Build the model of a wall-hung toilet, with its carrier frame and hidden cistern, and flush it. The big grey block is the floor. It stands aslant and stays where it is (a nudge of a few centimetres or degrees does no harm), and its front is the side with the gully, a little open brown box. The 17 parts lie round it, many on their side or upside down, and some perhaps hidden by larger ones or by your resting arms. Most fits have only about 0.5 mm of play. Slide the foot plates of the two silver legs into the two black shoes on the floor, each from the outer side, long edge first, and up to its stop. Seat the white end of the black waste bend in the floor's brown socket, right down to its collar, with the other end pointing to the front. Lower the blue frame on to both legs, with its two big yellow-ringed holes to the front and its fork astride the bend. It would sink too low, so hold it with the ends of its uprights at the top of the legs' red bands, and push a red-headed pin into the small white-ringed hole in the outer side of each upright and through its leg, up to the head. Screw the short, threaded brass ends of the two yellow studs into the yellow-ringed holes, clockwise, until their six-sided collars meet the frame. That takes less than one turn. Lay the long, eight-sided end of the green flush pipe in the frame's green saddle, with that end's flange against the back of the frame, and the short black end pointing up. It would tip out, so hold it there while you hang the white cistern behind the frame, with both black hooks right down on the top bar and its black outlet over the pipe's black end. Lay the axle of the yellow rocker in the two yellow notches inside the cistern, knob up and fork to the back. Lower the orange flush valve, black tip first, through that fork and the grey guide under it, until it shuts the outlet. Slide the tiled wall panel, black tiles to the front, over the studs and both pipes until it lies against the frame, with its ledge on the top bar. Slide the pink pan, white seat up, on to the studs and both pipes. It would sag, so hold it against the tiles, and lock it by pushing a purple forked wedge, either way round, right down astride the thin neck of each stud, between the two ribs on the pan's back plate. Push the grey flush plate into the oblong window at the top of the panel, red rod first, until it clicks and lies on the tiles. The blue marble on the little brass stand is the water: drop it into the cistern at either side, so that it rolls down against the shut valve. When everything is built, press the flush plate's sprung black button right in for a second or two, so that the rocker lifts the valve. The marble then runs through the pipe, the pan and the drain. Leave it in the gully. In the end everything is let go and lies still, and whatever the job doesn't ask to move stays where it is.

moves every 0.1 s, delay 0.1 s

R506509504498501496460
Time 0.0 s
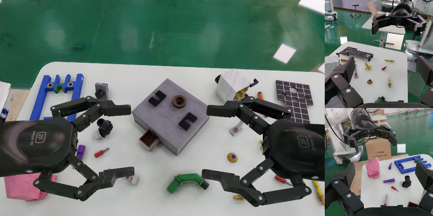C560 R509566277402509517519513597095e611557207 L489569278598514513515489402095e384556215

R513517509496503493460
R519524514495505490460
R522527516494505488474
R519523513495504490486
R519521514496505490494e509481502
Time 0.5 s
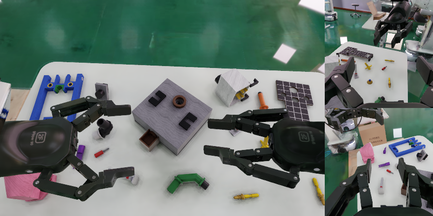C560 R516576281405525521526518595043e614552208 L489569278598514513515489402095e384556215

R520526514494505489500e509481502
R521521515496505490500
R520520516496505490500
R521525515495506489500
R519521514496505490500
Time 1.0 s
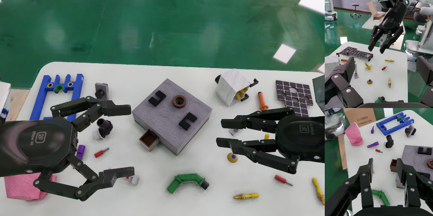C560 R525589288414543526538522590040e616545210 L489569278598514513515489402095e384556215

R519522514496505490500
R520524515496506489500
R518521514497505490500
R519521514496506490500
R520524515495507490500
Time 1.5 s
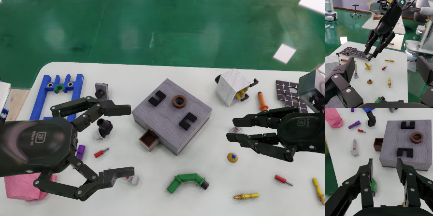C560 R535601294426560529551522583040e617542213 L489569278598514513515489402095e384556215

R517521514497505491500
R516521514497505490500
R518524515496506489500
R516520515498505491500
R516520515498506491500
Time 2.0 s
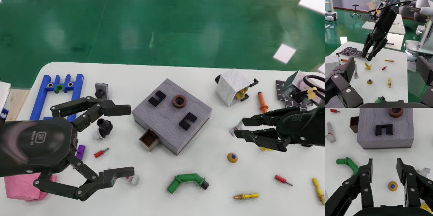C560 R545614300441575531563518575040e615541218 L489569278598514513515489402095e384556215

R518524514496507490500
R515521513497505491500
R515521514497505491500
R517523514497506490500
R514521513498505491500
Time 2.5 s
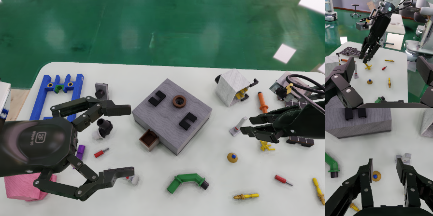C560 R555626307459585532575512566040e612541225 L489569278598514513515489402095e384556215

R506511508499503495500
R505509506499503496500
R508510506499503495500
R507511505499502495500
R505508505499502496500
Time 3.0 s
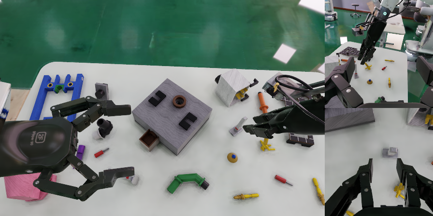C560 R560633311470590532580505560040e608542230 L489569278598514513515489402095e384556215

R504507504499502497500
R504506504
R504506503499501498500
R504506503499502497500
R502505503499502498500
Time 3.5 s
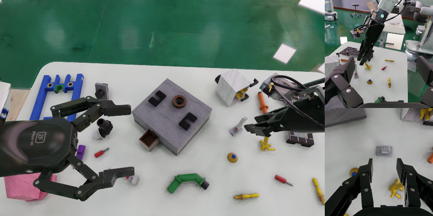C560 R563636312475592532582502557040e606543232 L489569278598514513515489402095e384556215

R502503503
R502502501
hold
hold
hold
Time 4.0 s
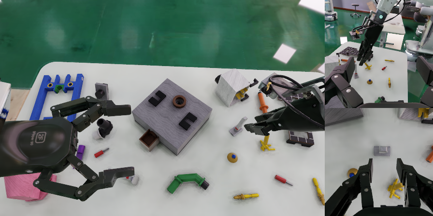C560 R563637313477592531583502556040e605544234 L489569278598514513515489402095e384556215

R497509503
R495518506500501499500
R492524506
R491523505
R494516503
R495513502500501499500
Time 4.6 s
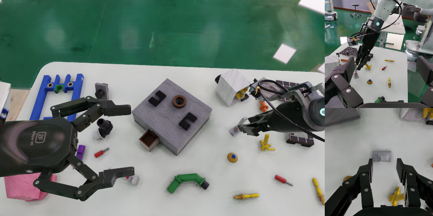C560 R561645316478592532583501555040e602547235 L489569278598514513515489402095e384556215

R496512503
R495512502
R497509502
R498508502
R498507502
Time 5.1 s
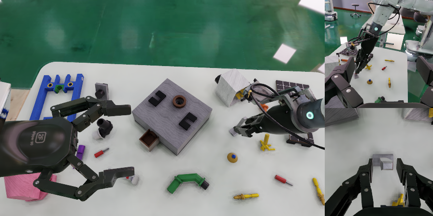C560 R560651318479592532584500555040e599550236 L489569278598514513515489402095e384556215

R498507502
R497508502
R498507502
R498504500500500500460
R499502500500500500460
